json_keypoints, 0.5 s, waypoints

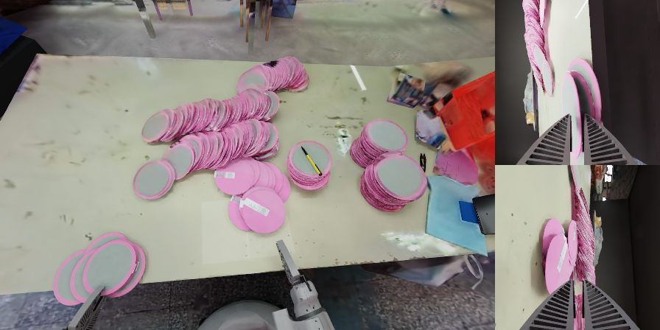R 552 -161 110, 96 17 -21, 20 4 98, 12. L 502 413 41, 89 -19 -41, -40 9 -91, 17. Base. Camera 521 -37 777, 44 -8 -89, -14 -99 2
{"right": {"points": [436.7, -181.4, 135.1, 549.1, -161.7, 94.7, 555.5, -160.4, 126.0]}, "left": {"points": [394.7, 436.3, 90.1, 494.1, 414.8, 23.8, 509.0, 411.6, 57.5]}, "base": [0.0, 0.0, 0.000]}

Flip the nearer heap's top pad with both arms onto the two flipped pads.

{"right": {"points": [436.6, -181.2, 135.3, 549.0, -161.5, 94.7, 555.5, -160.2, 126.1]}, "left": {"points": [372.6, 443.2, 110.2, 463.8, 423.9, 32.3, 483.0, 419.5, 65.2]}, "base": [-0.1, -0.1, 0.000]}
